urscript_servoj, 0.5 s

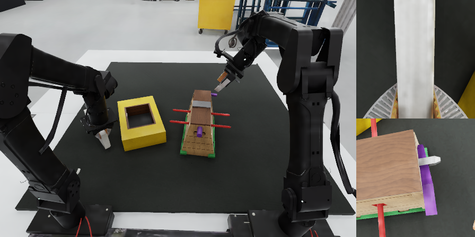R joints 8 126 123 -80 -33 -66, 432 -137 195, 3 55 -83, 97 -23 -12, 88. L joints -7 88 50 -44 -10 -46, 274 284 70, 15 16 -98, 64 -77 -3, 22. Camera -208 -4 563, 76 3 -65, 4 -100 0
servoj([0.1476, 2.1931, 2.1386, -1.3973, -0.5772, -1.1435]) # right
rq_move(6) # right
servoj([-0.1198, 1.5297, 0.8687, -0.7628, -0.1688, -0.8004]) # left
rq_move(193) # left

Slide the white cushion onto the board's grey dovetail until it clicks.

servoj([0.2355, 2.1354, 2.1802, -1.4136, -0.7039, -0.7001]) # right
rq_move(0) # right
servoj([-0.1524, 1.2931, 1.0024, -0.9885, -0.0647, -0.7757]) # left
rq_move(255) # left
